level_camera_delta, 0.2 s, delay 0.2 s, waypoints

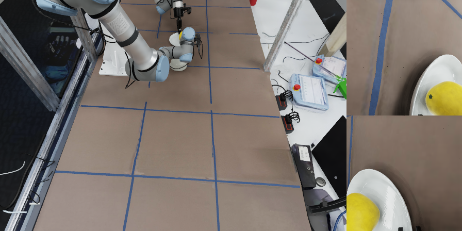R 67 964 1292, -7 77 64, 8 64 -76, 21. L 45 964 1464, 7 76 -64, 8 -64 -76, 21. Camera 986, 0 82 57, 100 1 0

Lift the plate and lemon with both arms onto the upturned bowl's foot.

R500500500500501500498 L500499501500499499498
